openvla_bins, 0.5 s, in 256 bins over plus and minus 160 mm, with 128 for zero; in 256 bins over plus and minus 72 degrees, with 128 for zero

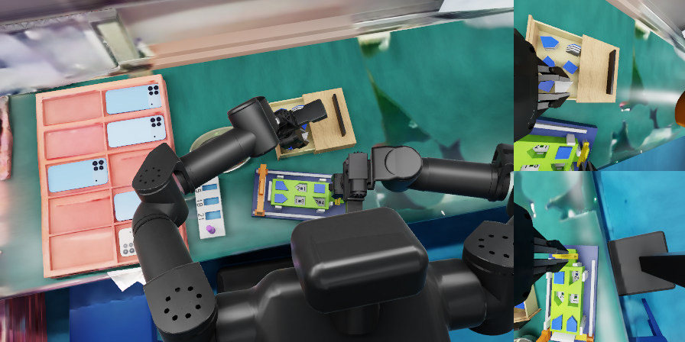R 232 64 1116, 0 26 97, -100 -4 1, 11. L 131 -98 1169, 48 9 87, 28 93 -25, 25. Camera 1175, 0 -26 -97

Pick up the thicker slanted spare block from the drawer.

128 128 128 128 128 128 23 128 127 127 128 128 128 28
